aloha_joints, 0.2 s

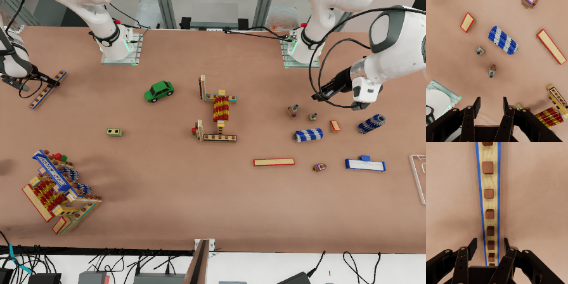R joints -2 23 -46 -147 21 147 -41, 199 -841 19, -23 11 -97, -45 -89 0, 57. L joints -21 -11 17 -137 -12 111 -45, 396 438 249, -24 -22 -95, 70 -71 -1, 50. Camera 839 24 935, -32 0 -95, -1 100 0
[-0.361, -0.200, 0.293, -2.390, -0.214, 1.943, -0.779, 0.57, -0.034, 0.400, -0.809, -2.567, 0.366, 2.574, -0.723, 0.65]

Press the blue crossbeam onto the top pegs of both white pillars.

[-0.361, -0.200, 0.293, -2.390, -0.214, 1.943, -0.779, 0.57, -0.033, 0.410, -0.808, -2.555, 0.366, 2.568, -0.721, 0.65]
